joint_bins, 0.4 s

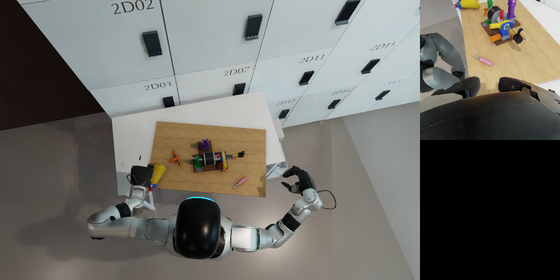R joints -3 -38 -44 0 -24 14 66, 238 -316 157, 15 80 -58, 97 -22 -6, 22, tips -27 71 135, -27 99 127, -55 42 57. L joints 4 90 -46 -39 17 49 26, 216 255 85, 12 -5 -99, 96 -24 13, 22, tips 26 67 128, 30 98 126, 56 43 50. Camera -14 -21 1181, 36 2 -93, 8 -100 1

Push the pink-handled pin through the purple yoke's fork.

128 128 128 128 128 128 128 76 128 128 128 128 128 128 128 128 128 126 118 122 138 136 126 128 74 128 128 128 128 128 128 128 128 128
